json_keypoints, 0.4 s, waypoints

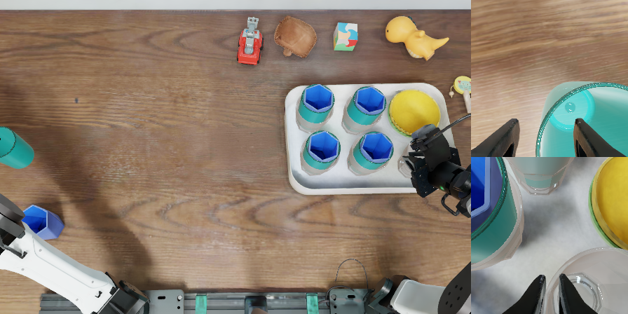R 306 -340 87, 60 28 -75, 51 -86 8, 11. L 350 588 95, 40 -11 -91, -18 -98 4, 38. Camera 35 51 906, 32 -1 -95, -1 -100 1
{"right": {"points": [234.6, -373.7, 176.9, 298.6, -326.0, 85.8, 314.4, -353.0, 88.2]}, "left": {"points": [302.7, 601.4, 204.0, 345.0, 560.1, 95.6, 355.4, 616.9, 93.5]}}

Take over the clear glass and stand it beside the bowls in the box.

{"right": {"points": [235.0, -373.3, 176.1, 295.9, -320.0, 84.9, 318.3, -357.6, 88.4]}, "left": {"points": [304.3, 601.4, 204.6, 350.3, 579.1, 95.5, 353.8, 598.8, 94.9]}}
